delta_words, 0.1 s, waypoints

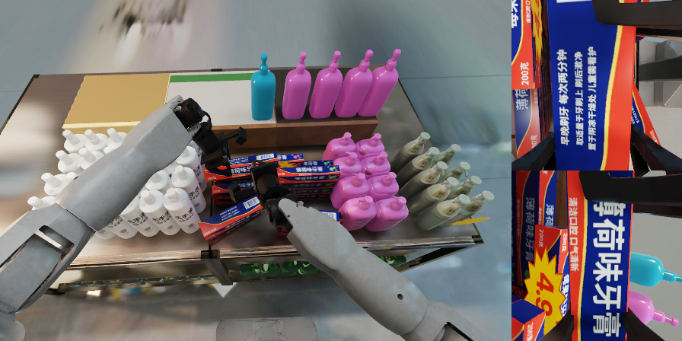R 9 636 400, -28 46 85, -18 -89 42, 30. L -81 647 405, 42 89 -18, 6 -23 -97, 53. Base. Head 0 58. Camera 934, 0 85 52, 100 -1 0

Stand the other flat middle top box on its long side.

R right 2 down 11 near 3 tipnear 2 cw 1 close 16 L right 1 up 2 away 2 tipaway 1 open 18 E500500
